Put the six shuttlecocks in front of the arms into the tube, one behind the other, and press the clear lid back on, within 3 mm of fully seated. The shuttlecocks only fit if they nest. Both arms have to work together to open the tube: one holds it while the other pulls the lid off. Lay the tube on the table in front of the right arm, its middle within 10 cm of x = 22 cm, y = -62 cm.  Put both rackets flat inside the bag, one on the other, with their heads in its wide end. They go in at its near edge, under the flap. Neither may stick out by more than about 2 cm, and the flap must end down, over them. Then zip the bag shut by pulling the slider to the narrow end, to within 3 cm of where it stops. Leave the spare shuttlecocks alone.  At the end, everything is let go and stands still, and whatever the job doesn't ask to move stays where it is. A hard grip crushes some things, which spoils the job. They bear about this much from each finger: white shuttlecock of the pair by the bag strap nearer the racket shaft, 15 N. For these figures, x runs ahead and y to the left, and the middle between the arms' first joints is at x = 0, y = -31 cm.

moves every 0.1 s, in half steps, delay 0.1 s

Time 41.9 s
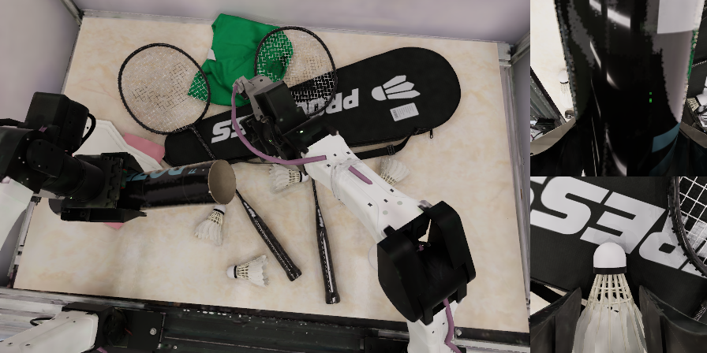C575 R499682323471584546584499555052 L440649282513599500502500600062

R500498500500500500492
R500498498500500500492
R500498500500500500492
R500498500500500500495
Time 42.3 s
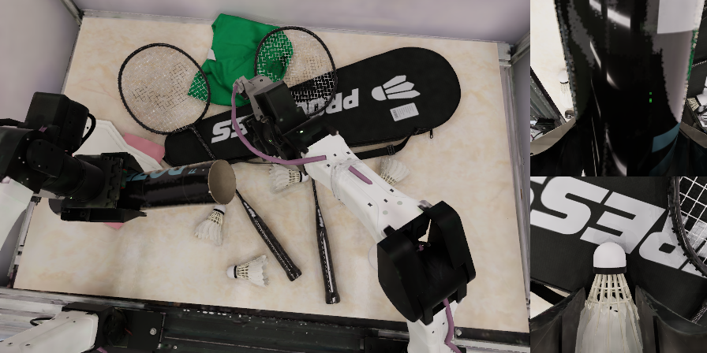C575 R499682323471584546584499555045 L440649282513599500502500600062

R500498500500500500495
R500498498500500500506
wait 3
R507454487
R516408474500498500500
R518370458503486494500
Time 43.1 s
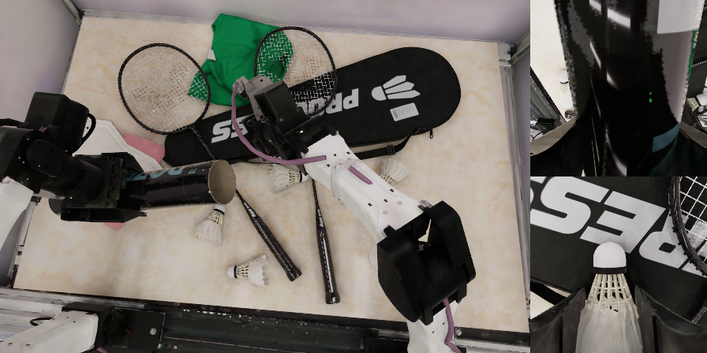C575 R499682322471584545584499555045 L440649282513599500502500600062

R515336448511472491500
R505354467518474494500
R501368466521464490500
R504390461518456484500
